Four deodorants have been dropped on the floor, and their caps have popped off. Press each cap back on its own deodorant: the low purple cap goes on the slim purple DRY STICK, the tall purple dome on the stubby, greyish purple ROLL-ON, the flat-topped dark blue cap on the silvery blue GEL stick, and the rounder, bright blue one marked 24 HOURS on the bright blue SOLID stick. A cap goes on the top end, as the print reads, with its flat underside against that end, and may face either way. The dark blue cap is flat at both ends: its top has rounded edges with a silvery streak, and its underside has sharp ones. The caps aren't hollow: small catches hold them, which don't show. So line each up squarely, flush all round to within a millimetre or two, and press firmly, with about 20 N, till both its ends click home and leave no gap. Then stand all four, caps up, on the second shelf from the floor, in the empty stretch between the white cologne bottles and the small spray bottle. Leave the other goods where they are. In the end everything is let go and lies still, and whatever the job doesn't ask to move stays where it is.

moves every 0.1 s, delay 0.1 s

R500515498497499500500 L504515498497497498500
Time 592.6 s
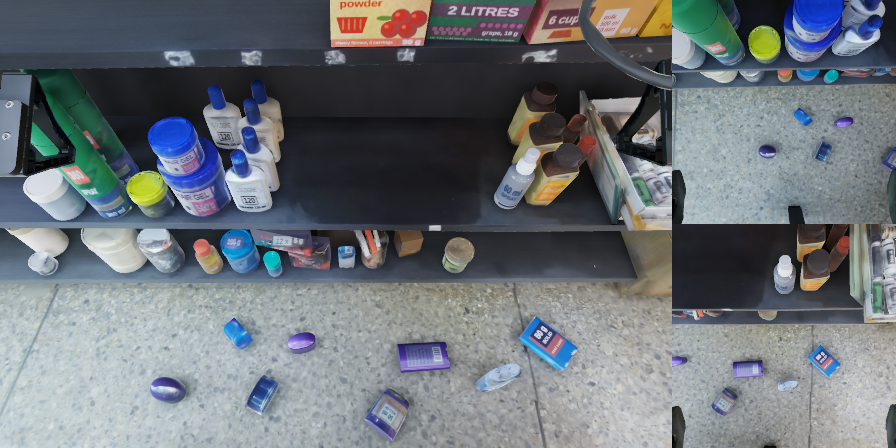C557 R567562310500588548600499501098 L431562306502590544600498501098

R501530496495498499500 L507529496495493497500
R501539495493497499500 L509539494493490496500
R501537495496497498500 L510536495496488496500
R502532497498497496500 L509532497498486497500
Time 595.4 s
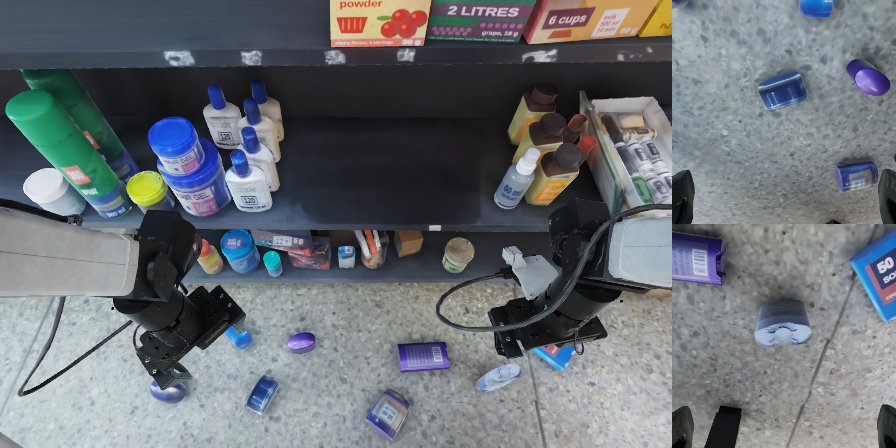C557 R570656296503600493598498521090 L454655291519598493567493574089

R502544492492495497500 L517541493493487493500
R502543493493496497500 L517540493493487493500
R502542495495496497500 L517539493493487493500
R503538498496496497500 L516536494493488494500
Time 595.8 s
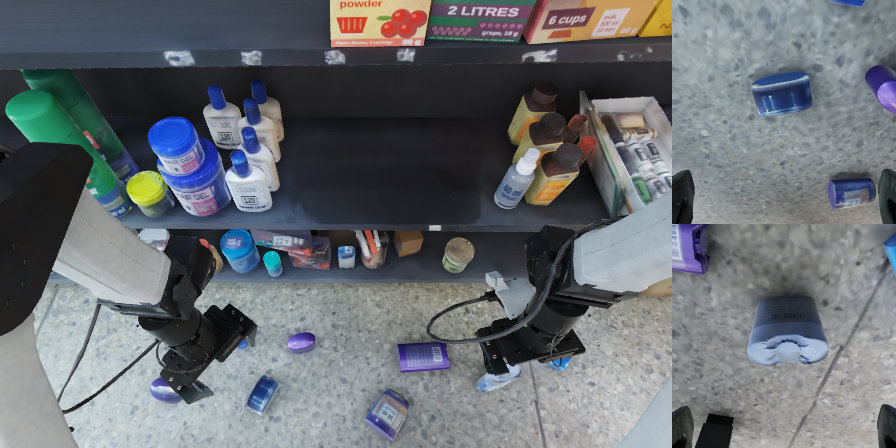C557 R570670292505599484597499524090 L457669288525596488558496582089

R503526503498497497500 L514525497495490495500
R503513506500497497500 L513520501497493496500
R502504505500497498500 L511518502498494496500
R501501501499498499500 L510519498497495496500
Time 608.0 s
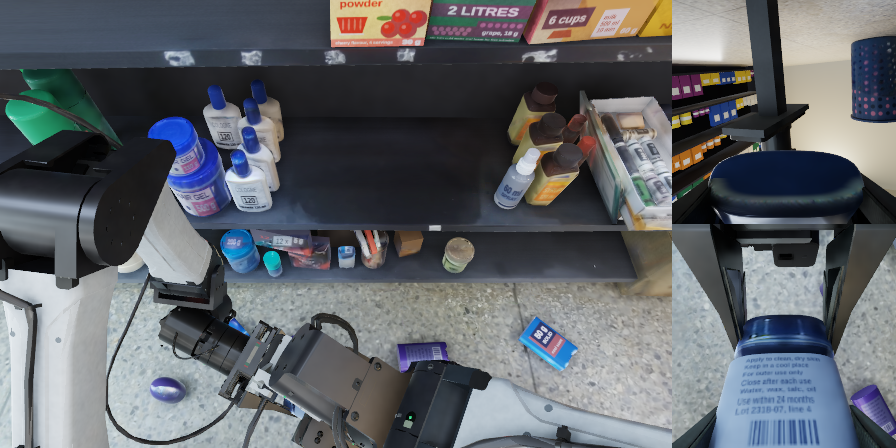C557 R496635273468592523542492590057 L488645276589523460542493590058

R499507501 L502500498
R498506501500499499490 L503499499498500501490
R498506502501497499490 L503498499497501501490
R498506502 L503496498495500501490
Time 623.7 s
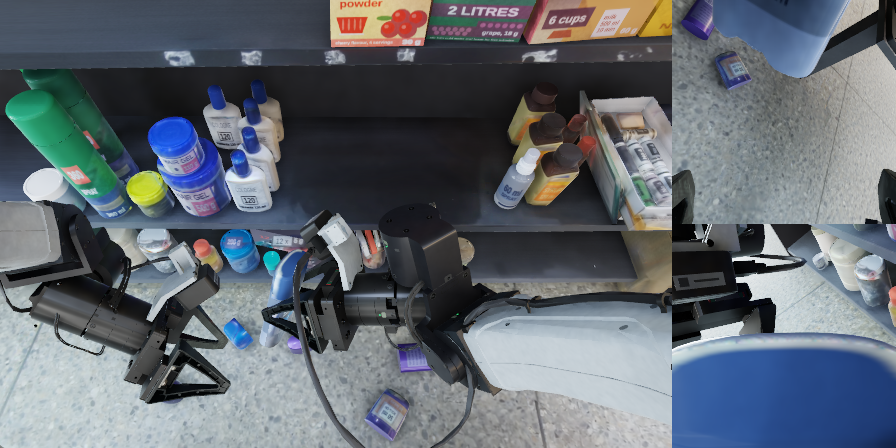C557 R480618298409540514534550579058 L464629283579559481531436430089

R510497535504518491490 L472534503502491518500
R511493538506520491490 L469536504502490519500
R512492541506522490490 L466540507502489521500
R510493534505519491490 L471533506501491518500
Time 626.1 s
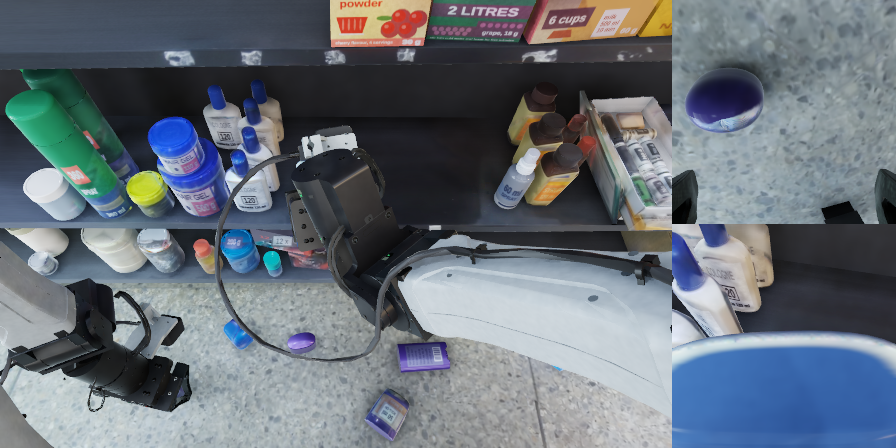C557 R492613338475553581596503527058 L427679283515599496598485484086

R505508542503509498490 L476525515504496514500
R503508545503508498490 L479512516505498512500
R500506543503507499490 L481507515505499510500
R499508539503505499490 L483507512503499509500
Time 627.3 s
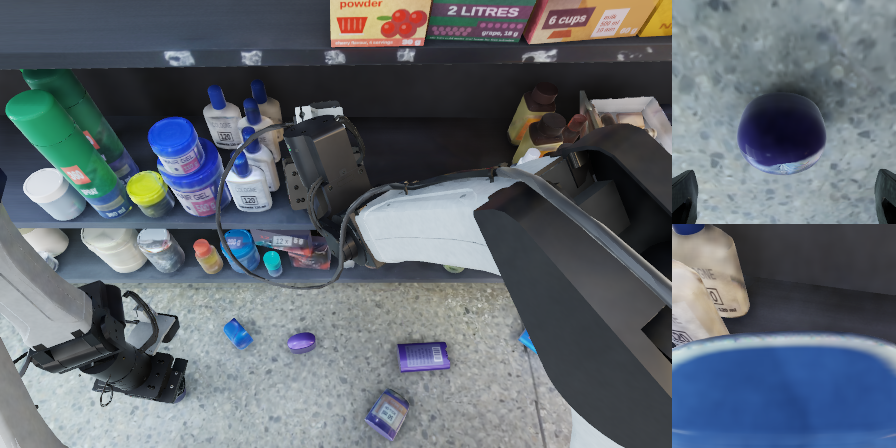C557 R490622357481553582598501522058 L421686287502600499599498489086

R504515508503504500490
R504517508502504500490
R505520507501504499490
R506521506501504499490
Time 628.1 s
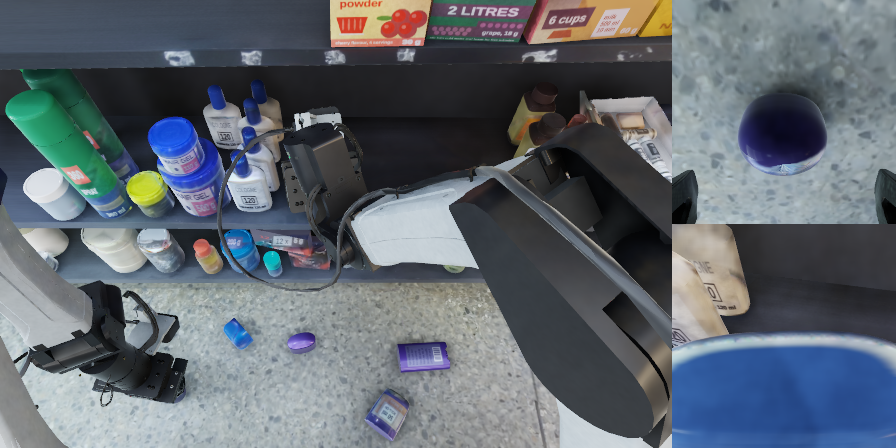C557 R489625358480552583598502522058 L421687287502600499599498489086

R507515504501504499490
R507515504501504499490
R507513503500504498490
R507508502500504498490
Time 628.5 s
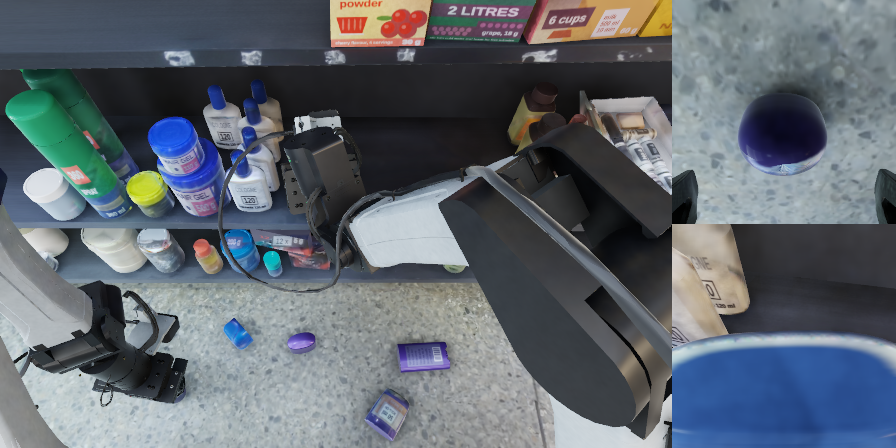C557 R489627359480551584598502522058 L421687287502600499599498489086

R507504502500503499490
R506504501
R504503500
R503503499
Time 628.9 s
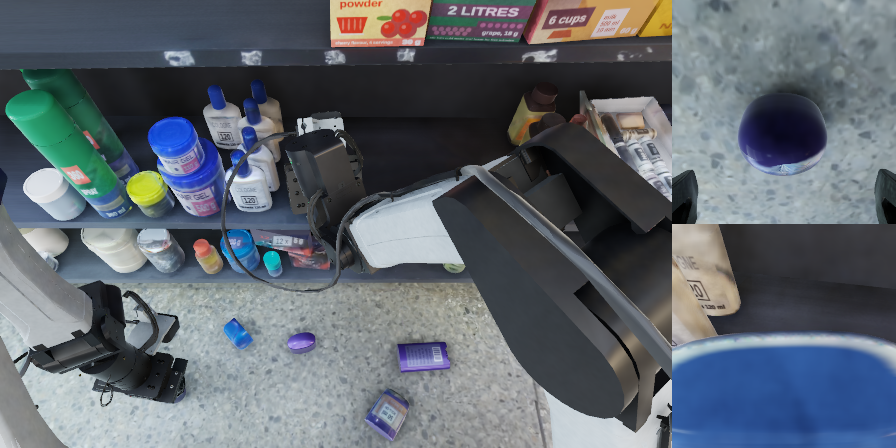C557 R490627359483550585598501520058 L421687287502600499599498489086

R501504498
R500503498
R500503498
R500503498
R500503498
R500503498
R500503498
R500503498
R500503498
R500502499499500500505
R500500500
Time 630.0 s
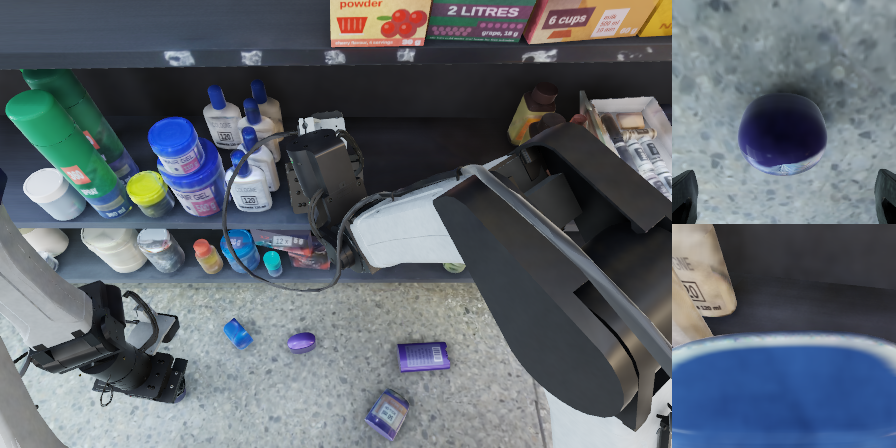C557 R490627360483550585598501519058 L421687287502600499599498489086

R500500500500500500523
R500500500500500500522
R500500500500500500514
hold
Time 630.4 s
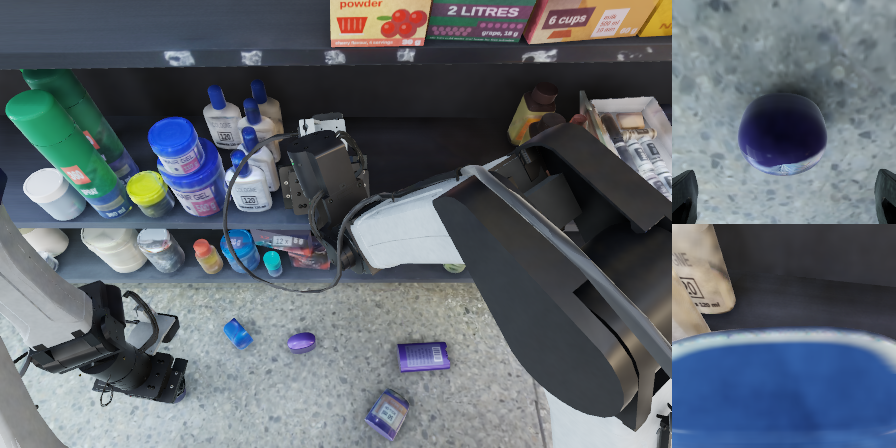C557 R491628359483551585598501519079 L421687287502600499599498489086

R499498501
R499498501
R502493487 L500515499
R504488473 L500530500501501500500
R505484472 L500531501
R500471472504496501500 L498527507505502501500
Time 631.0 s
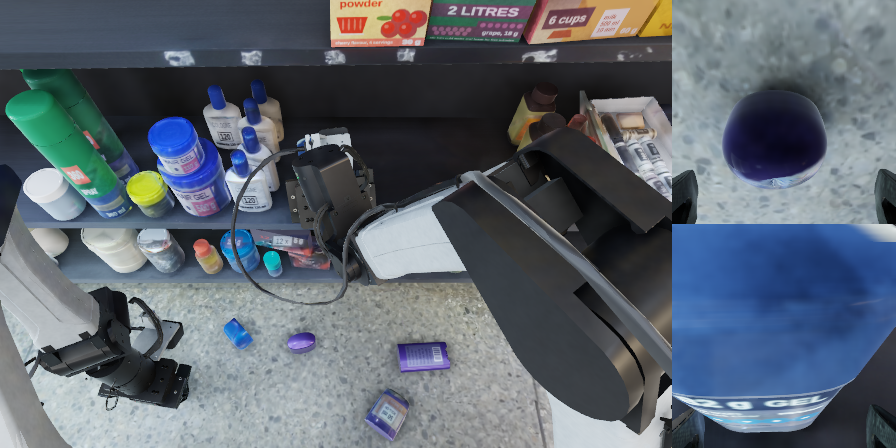C557 R494633354486555582598498518079 L422692284504600495599495488086

R497466473505492500500 L495523515507501502500
R500478470504487495500 L494516518508501503500
R499489471503481492500 L495508514507500502500
R495496471502477490500 L496501512506500502500
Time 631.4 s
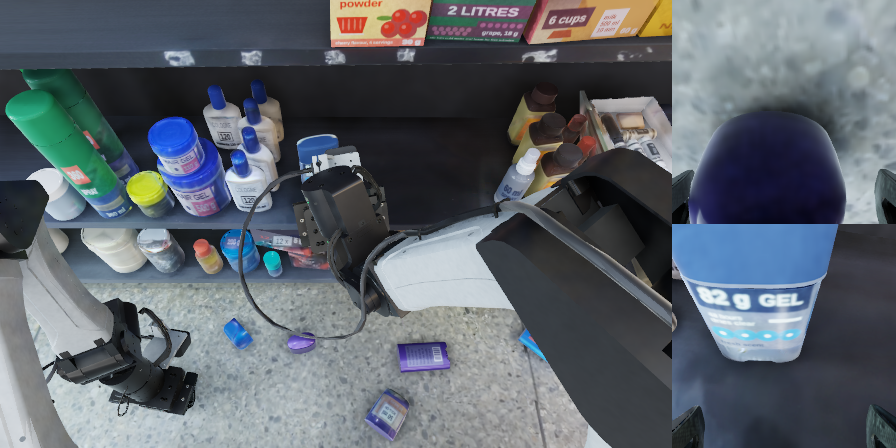C557 R498632344485557580597493523079 L422700284504600496599496487086

R493497472502474489500 L496500511505500501500
R493494474502473489500 L497500509504500501500
R492493475503472490500 L498499507504500501500
R492494475503472490500 L499499506503500501500
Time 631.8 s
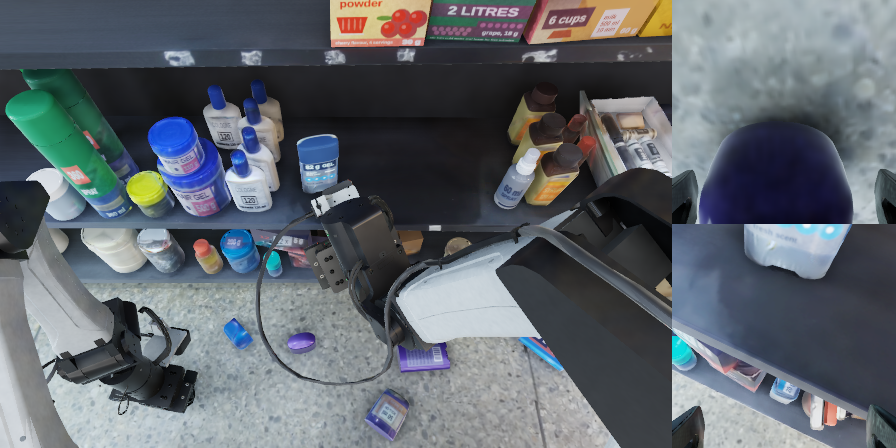C557 R501639332478565573588481543079 L421700285503600497599497487086

R494497474502472490500 L499499505
R495498475502472490500 L499500504502500500460
R495498474502472490500 L500500502501500500460
R496500473501472489500 L500500501501500500460
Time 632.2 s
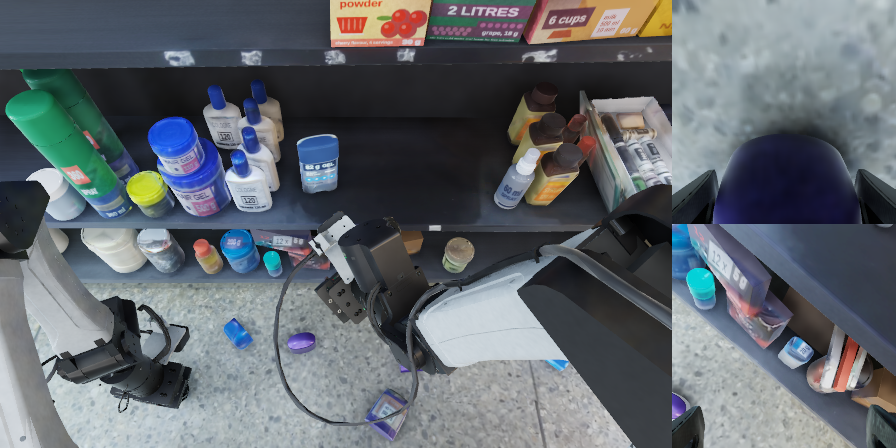C557 R504644323472571564573472562079 L421700287502600500599498487061

R496502472501472489500 L501500500500500499460
R497504472500473489500 L503485500499499498460
R499507471499474489500 L505470499499499497460
R498503478499479492500 L505467498499499497490
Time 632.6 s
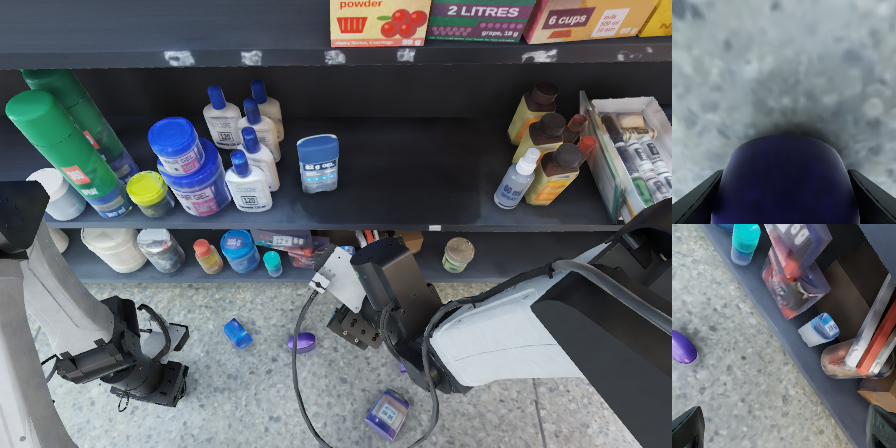C557 R506648314469577556553465577079 L421699287502600501599499487057

R497502479499479492500 L510461499497498493490
R497502479499479492500 L518461496494497489490
R497502480499481493500 L521465490493496488490
R498504479498480493500 L526463487491495485490
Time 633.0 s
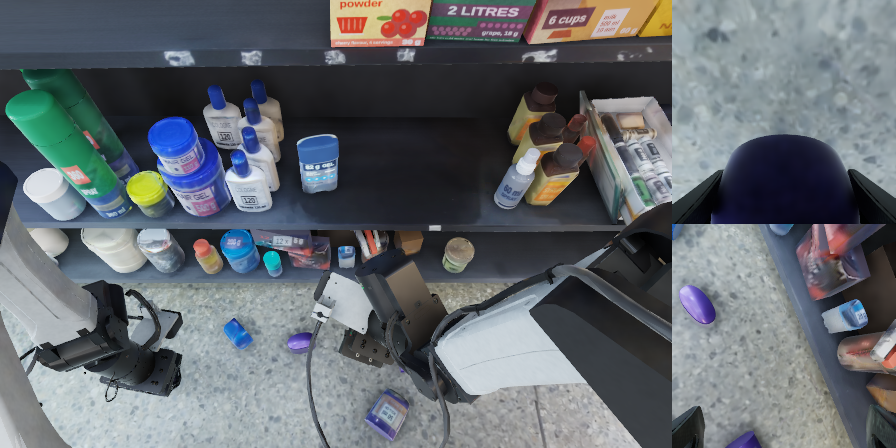C557 R508652309469581550536462585079 L421688290505600503599496487057

R498505479497480492500 L531462484489494482490
R498505479497480493500 L533463483488494482490
R499508478496480492500 L534459486489494481490
R500510476496480492500 L535457487489493480490
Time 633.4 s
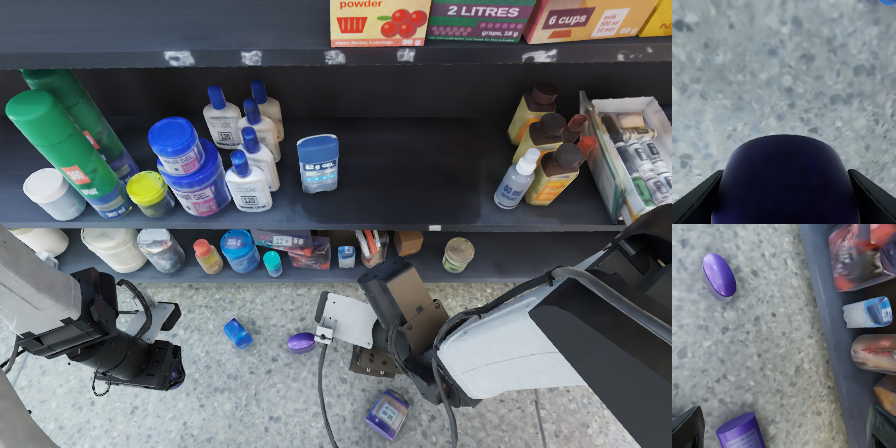C557 R510655305471585544520460590079 L427679289518598499598482491057

R500511476495480492500 L534456489489493480490
R500514474494479491500 L534454491489493480490
R501516474493479490500 L535453490489493479490
R501517474493479490500 L535452489489493479490
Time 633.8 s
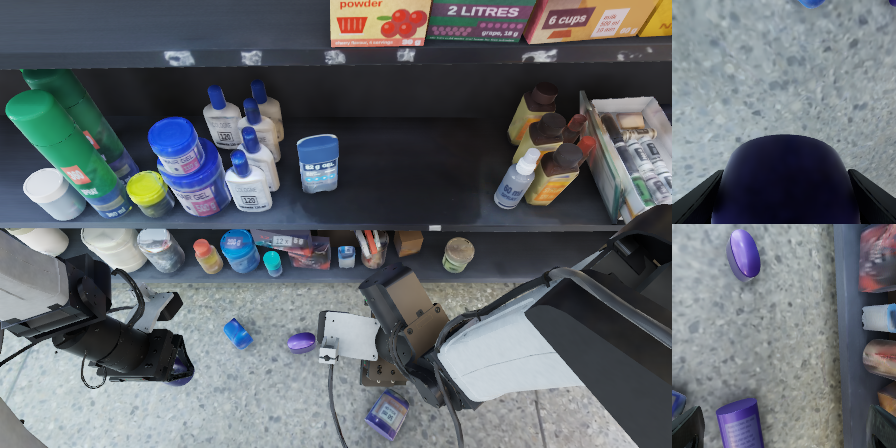C557 R512658301473588539504460592079 L434668288533594495594467497057

R501516475493479490500 L536450488488493479490
R501515476493479490500 L536448489488493478490
R500514477494480490500 L536448490488493479490
R500514479494480490500 L536447490488493478490
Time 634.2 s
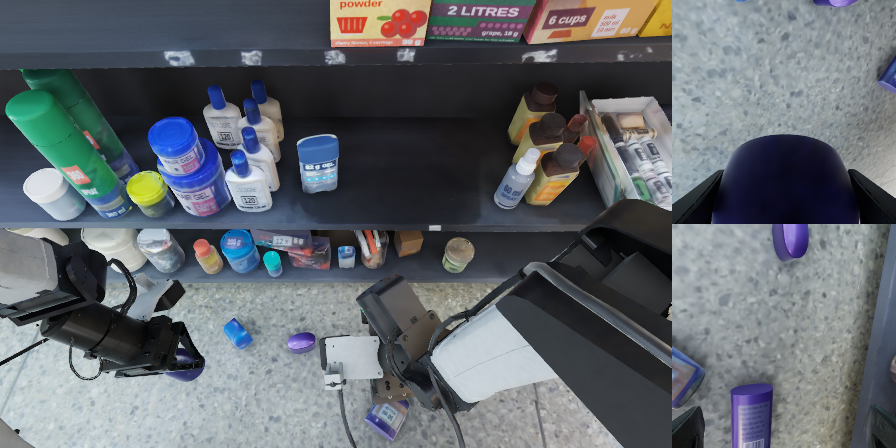C557 R514663296478592532485465592079 L442657288549587492587451503057

R501514481494480490500 L536445489488493478490
R502513483495481490500 L535445490488493478490
R502512484495481490500 L535444490488492478490
R501512484495481490500 L536443491488492478490
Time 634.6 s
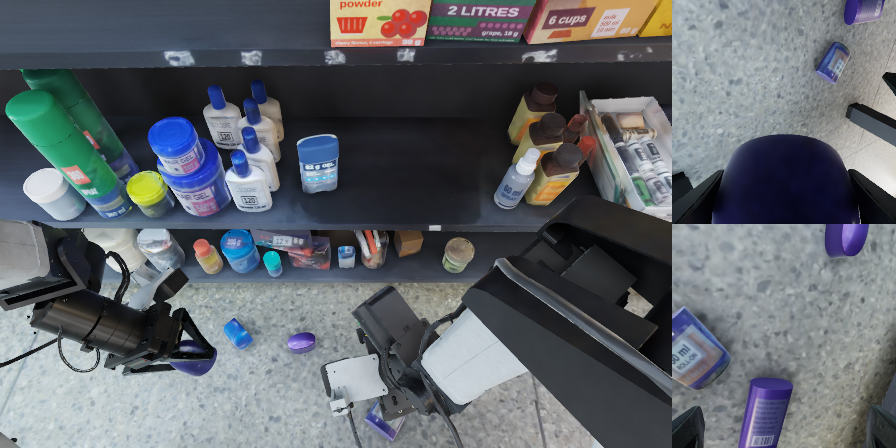C557 R516667291482595525468470590079 L450646288563577491577437510057

R502512485496481489500 L535443491488492479490
R503513485495481489500 L534442493488492478490
R505513484495481488500 L533441494487492478490
R505512484495482488500 L532441494487492478490
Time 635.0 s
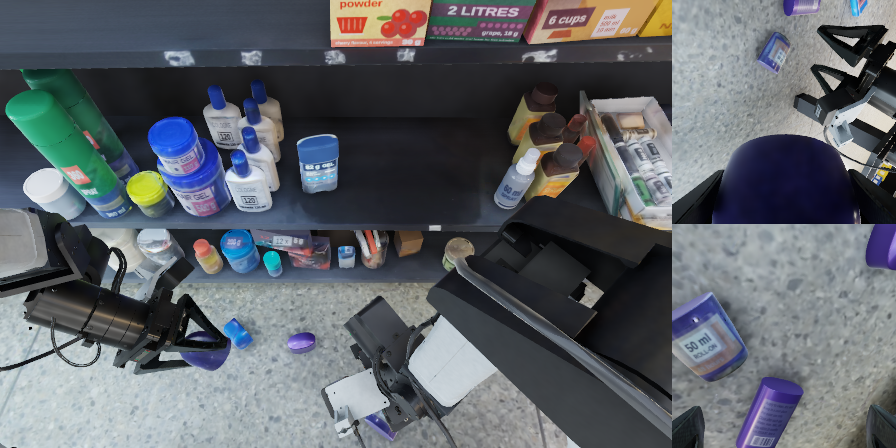C557 R517671288488597521452476584079 L458634287576564490565426518057

R505512483495482488500 L533440494487492478490
R506513482494482488500 L533439494488492478490
R507513483494482488500 L531439495488492479490
R508513483494482488500 L530439496488492479490
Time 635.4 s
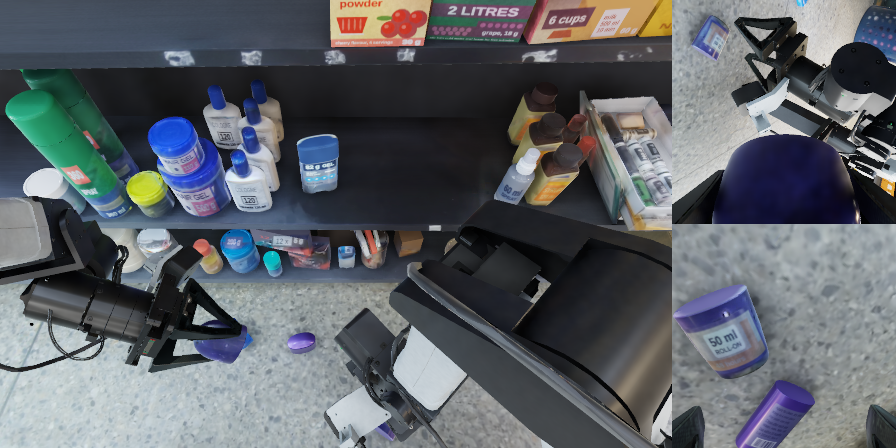C557 R519676284495598517438483576079 L466622286586549490550417525057

R508512482494482487500 L529439497487491479490
R508511482494483488500 L528442497487492479490
R507508485495487490500 L521452498489493483490
R507509488495490492500 L518457499490493485490
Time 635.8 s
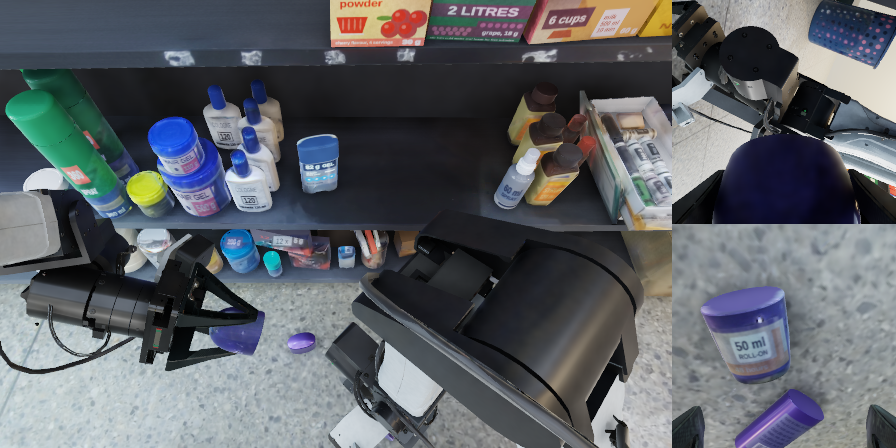C557 R520680281502599515426491567079 L474610286594534491535412531057

R507511490495492493500 L515460499491493487490
R506512491495492494500 L515461499492494488490
R503510492496493495500 L513464498492495489490
R500507494497493497500 L511468498491495491490
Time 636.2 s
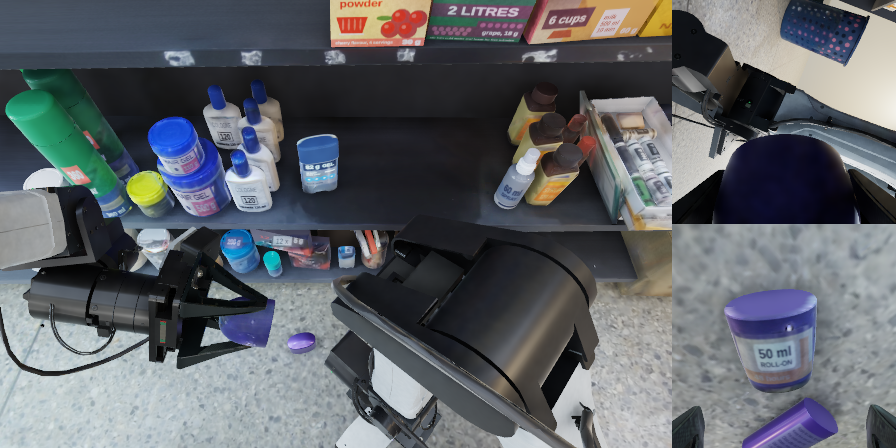C557 R523683279508599513423498563079 L478603286597524494525410535057

R498506496498494498500 L509471499492496492490
R498506496498494498500 L508473499493496492490
R498506496497494498500 L508475498493497493490
R498506496497494498500 L508475499493497493490
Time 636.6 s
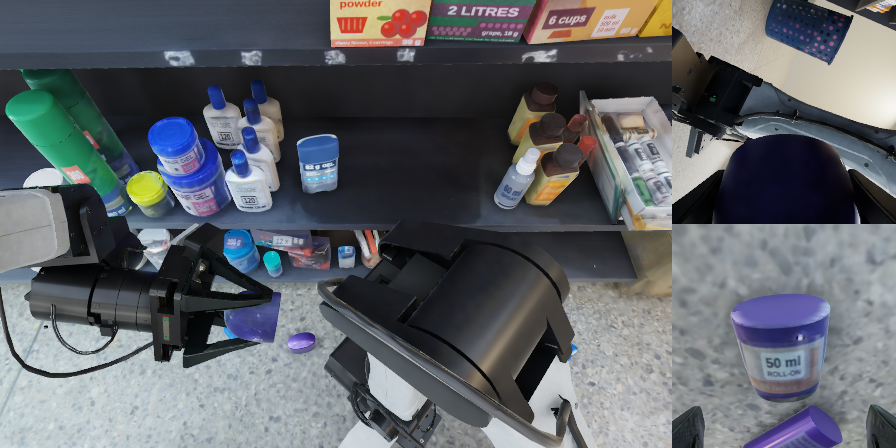C557 R523685279509599513421499561079 L480599286598519495519409538057

R498505496497495498500 L508475498493497493490
R499503495497496498500 L506477499494497494490
R499501495497496498500 L504480499495497495490
R499500495497496499500 L503482499495498496490
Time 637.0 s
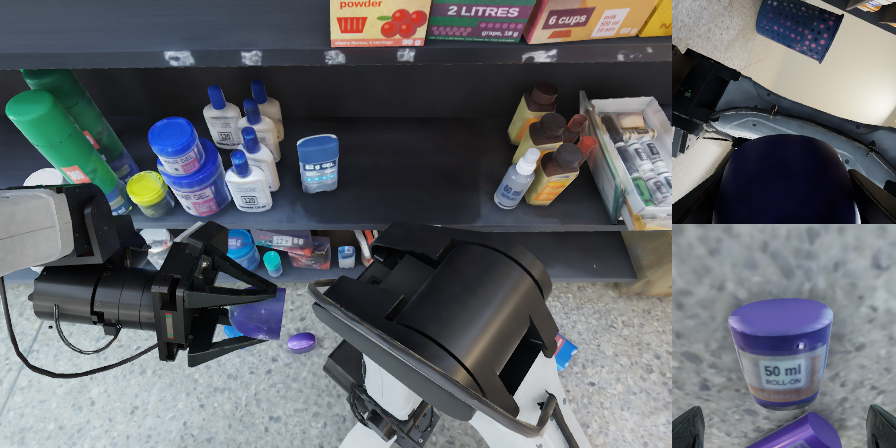C557 R523687279510599513420500560079 L482597286599516496516409539057

R499500495497496499500 L502484498495498497490
R499500495497496499500 L502484498495498497490
R500500495497497499500 L502484498496498497490
R501500495497498499500 L502486498496499497490
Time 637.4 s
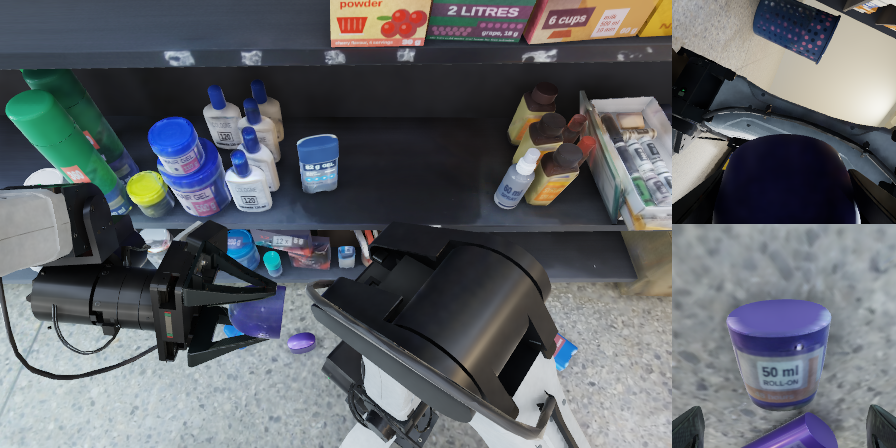C557 R523687279509599514419499559079 L482596286599515497515410540057

R503500495497499498500 L502490499496499498490
R503500495 L501495499
R502500496
R501500497
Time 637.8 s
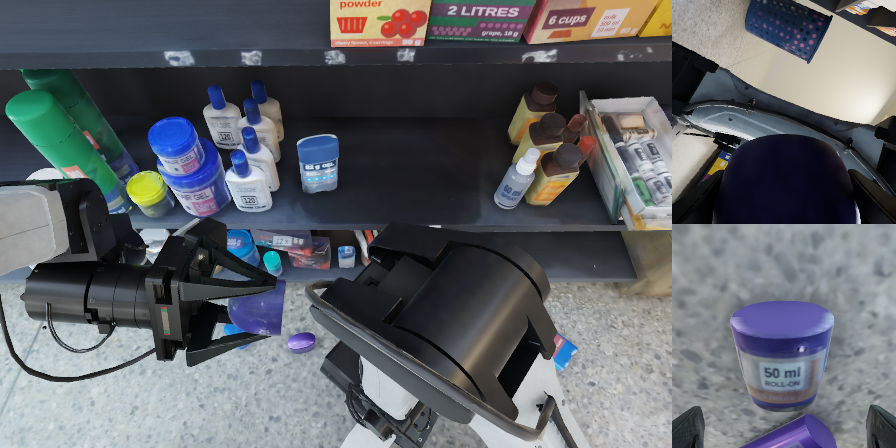C557 R523687279510599513418501557079 L483593286599512497512411544057

R501500498
hold
hold
hold
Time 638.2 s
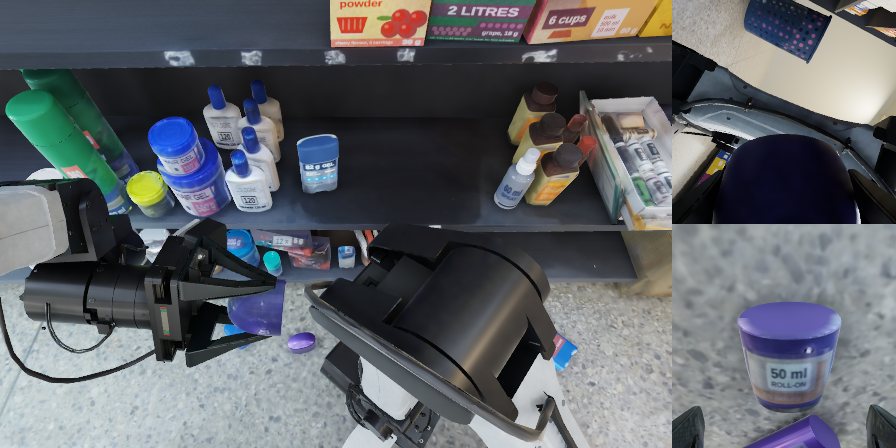C557 R523687278511599512418503557079 L483593285599512497512411544057

R500515501
R501530503
R500531504
R497527508502500504500
R492523513504501506500
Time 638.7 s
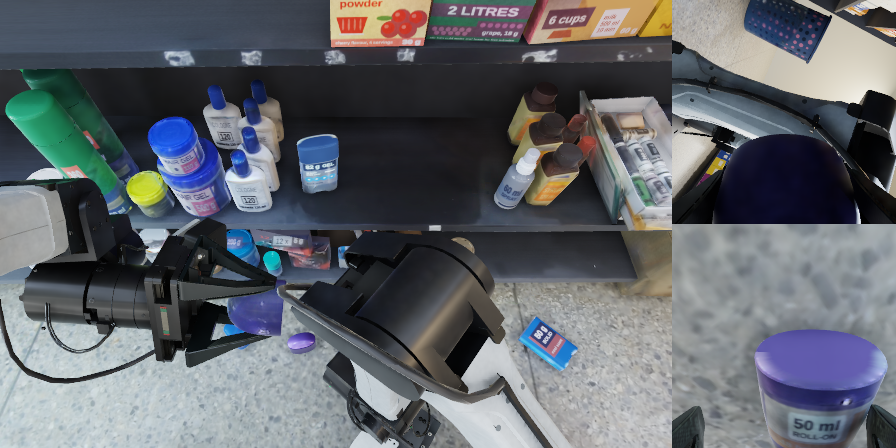C557 R526694276515599508418507557079 L483593285599512497512411544057

R493517512504501505500
R494510509503501504500
R494503509503500504500
R495501508503501503500
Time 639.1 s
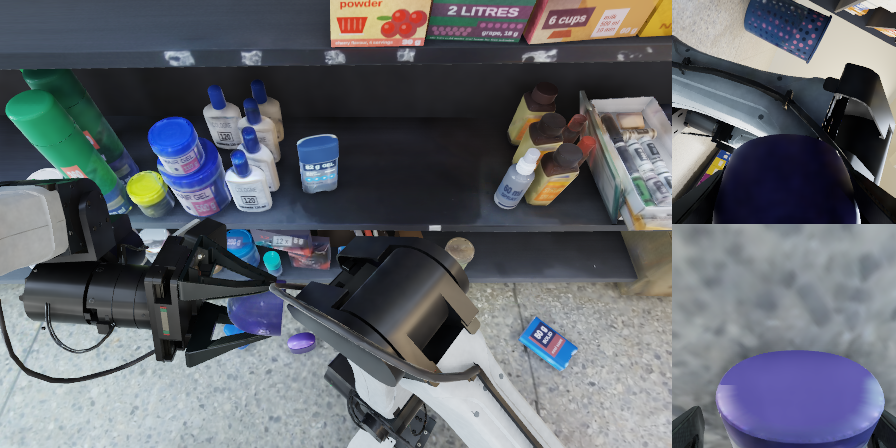C557 R525699277513599509418505557079 L483593285599512497512411544057

R496501507503501503500
R497501506502501503500
R498501505502501502500
R499501503
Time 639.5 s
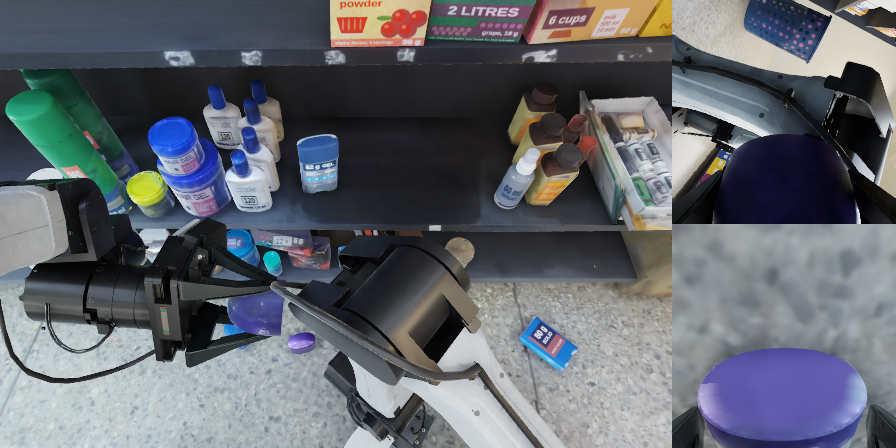C557 R524699279511599511418503557079 L483593285599512497512411544057

R500501501501500500460
R501500500500500500460
R501500499500500500460
R500499500500500500460
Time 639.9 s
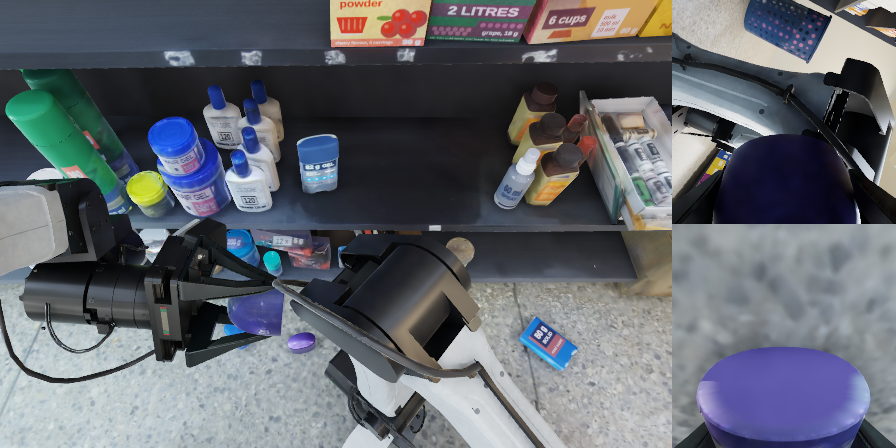C557 R523700279510599511418501557053 L483593285599512497512411544057

R500499501500500500460
R500499501500500500460
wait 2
R500484501501501500490
R500469501502501501490
R500464501
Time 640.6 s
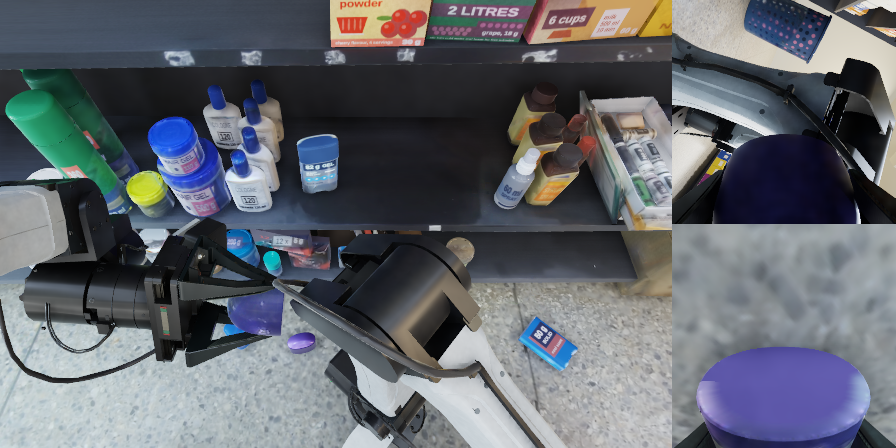C557 R523699279509599511418501557053 L483593285599512497512411544057

R501457502504504502490 L502501500
R503456501506507502490 L504501500501500501490
R507457498505508501490 L506501499
R508455498507510502490 L507502499500500501490
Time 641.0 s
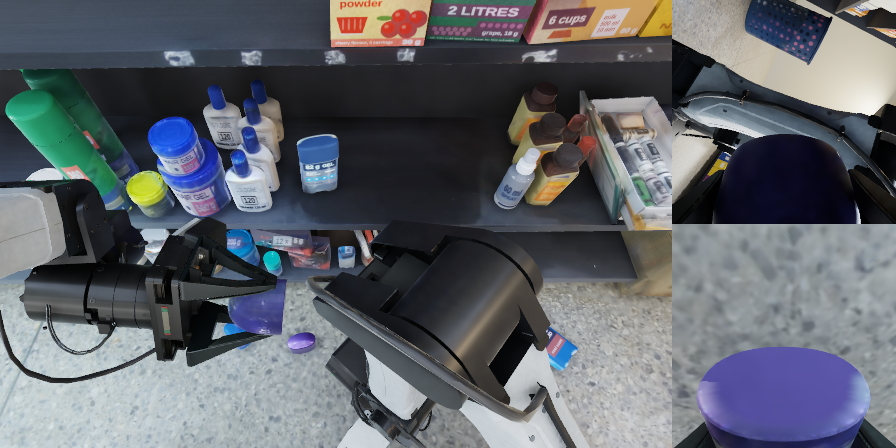C557 R522686281504599516419494559053 L483593285599513498513411543057

R507455501509512502490 L508503501
R508460501509511502490 L507503503
R508459501509511502490 L507502504
R508458501510512502490 L508501505
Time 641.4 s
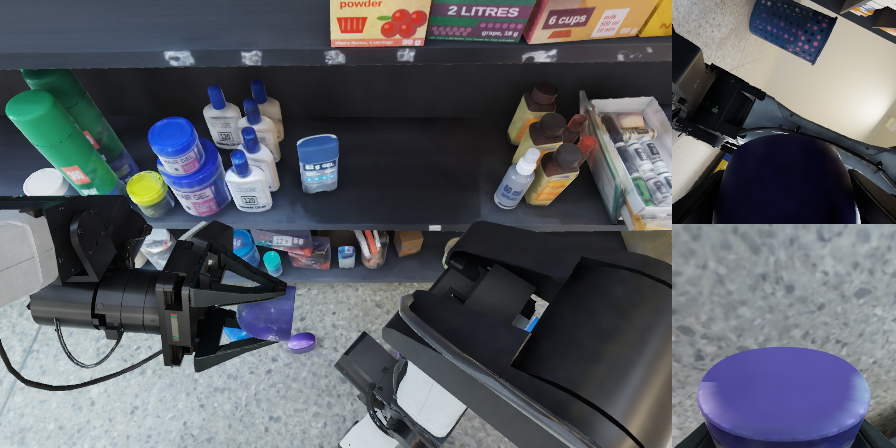C557 R523673281500597523425485565053 L485593284599515498514411543057

R508464500509511501490 L507501504
R508463500509511501490 L508500504
R511461499509512501490 L508500505
R512467499508511500490 L507499504
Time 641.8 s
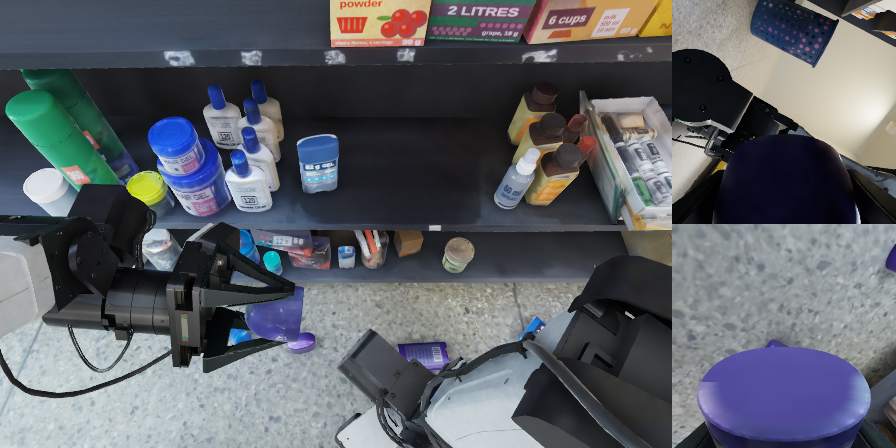C557 R522661282497595531432475569053 L487594284599515498515411544057

R511464500509511501490 L508498506
R513463499509512501490 L509498506502501498490
R512466499508511500490 L508499504503501498490
R512462501510513502490 L509498505503501498490
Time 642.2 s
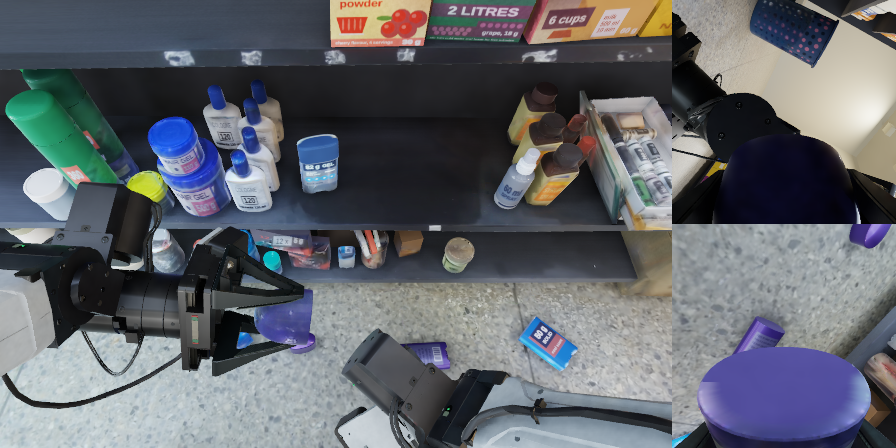C557 R522650282494592539439466571053 L489594284599515498514412546057

R513461501510514502490 L510498505503501499490
R510460503511514503490 L510498505503502500490
R506454507514515505490 L511498506504501501490
R505451509516517506490 L512499506504500501490
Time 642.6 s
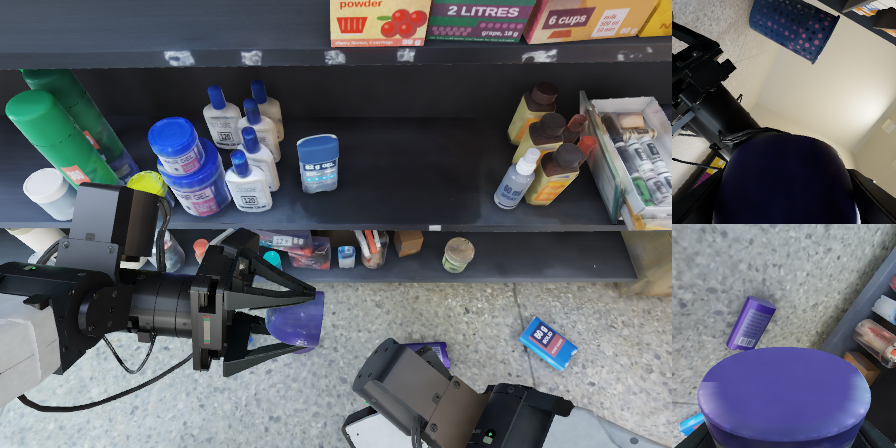C557 R526640281496589546447459574053 L492594284599514496515413546057

R505456509515515506490 L511500505504500501490
R506453510517517508490 L511499507505499500490
R507451511519519509490 L512498508505499500490
R506447511521521511490 L514498507505498499490
